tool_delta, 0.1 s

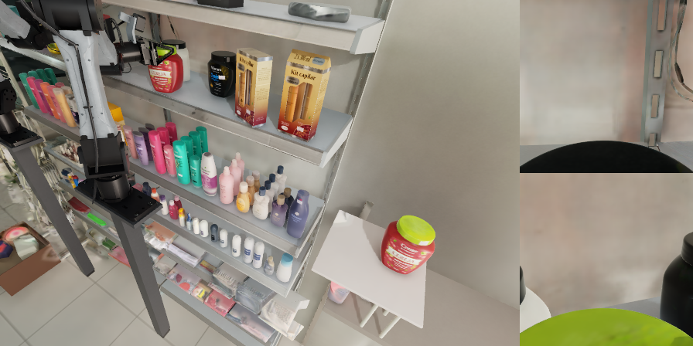R -298 206 916, 75 -4 66, 66 -3 -75, 84. L -633 210 1129, 55 -2 84, 84 -2 -55, 84. Camera 600, 5 60 80, 100 -8 0

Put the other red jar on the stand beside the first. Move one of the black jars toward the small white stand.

R505500499501501504485 L510500500500503502484
